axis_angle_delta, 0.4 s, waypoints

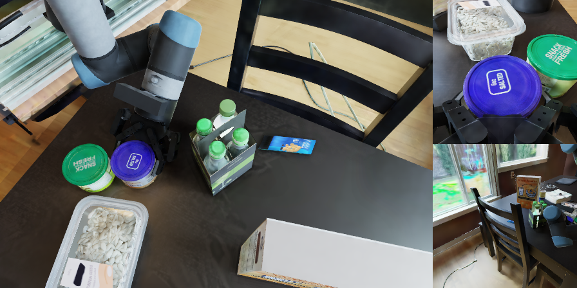R 450 -197 34, 19 -76 -62, -97 -24 0, 85. Camera 712 -258 576, -27 34 -90, 76 65 1

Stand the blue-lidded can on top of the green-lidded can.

position: 0.1 0.1 1.7; gripper: 3.8
